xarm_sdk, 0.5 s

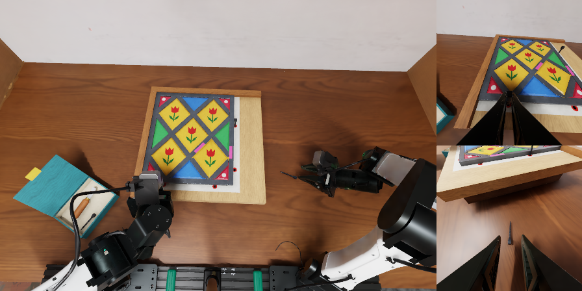R 292 -275 54, 32 77 -56, 92 -38 -1, 31. L 234 150 134, 90 -1 -44, 1 -100 4, 7. Camera 48 -1 751, 43 -1 -90, 1 -100 2
right.set_servo_cartesian([292.3, -274.7, 53.6, -179.3, -56.0, 66.8])
right.set_gripper_position(293)
left.set_servo_cartesian([233.7, 149.6, 133.7, 175.2, -63.8, 4.8])
left.set_gripper_position(62)

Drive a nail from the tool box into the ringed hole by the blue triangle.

right.set_servo_cartesian([292.3, -274.5, 53.7, -179.3, -56.1, 66.8])
right.set_gripper_position(301)
left.set_servo_cartesian([232.6, 151.1, 130.7, 175.6, -63.7, 4.2])
left.set_gripper_position(0)
